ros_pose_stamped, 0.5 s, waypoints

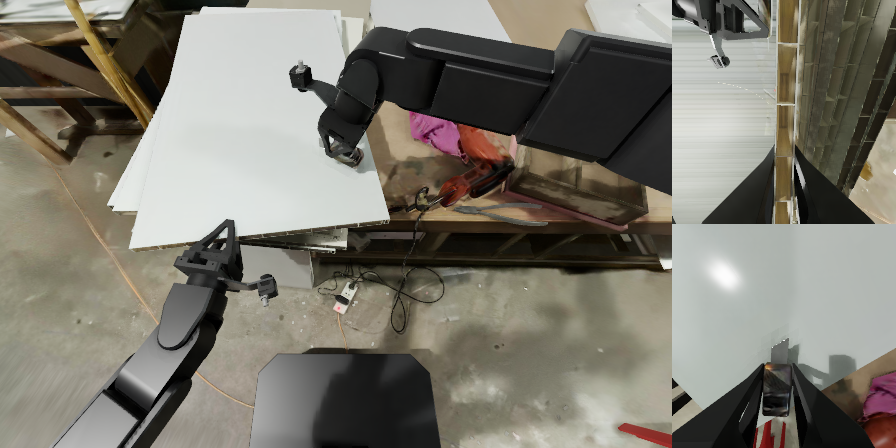R 587 28 168, 13 30 -95, 90 -43 -2, 31. L 438 203 129, 99 -15 -1, -1 1 -100, 16. Base. Camera 219 25 524, 50 0 -87, 0 -100 0
right_pose: {position: {x: 0.5873, y: 0.0281, z: 0.1682}, orientation: {x: -0.835, y: -0.525, z: -0.134, w: 0.093}}
right_gripper: {position: 0.0313}
left_pose: {position: {x: 0.4375, y: 0.2034, z: 0.1287}, orientation: {x: -0.461, y: 0.539, z: -0.531, w: 0.463}}
left_gripper: {position: 0.0158}
base: {forward: 0.0000, left: 0.0000, turn_left: 0.000}

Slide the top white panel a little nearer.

right_pose: {position: {x: 0.5833, y: 0.0461, z: 0.1702}, orientation: {x: -0.835, y: -0.525, z: -0.134, w: 0.093}}
right_gripper: {position: 0.0000}
left_pose: {position: {x: 0.4375, y: 0.2034, z: 0.1287}, orientation: {x: -0.462, y: 0.535, z: -0.534, w: 0.464}}
left_gripper: {position: 0.0000}
base: {forward: 0.0000, left: 0.0000, turn_left: 0.001}
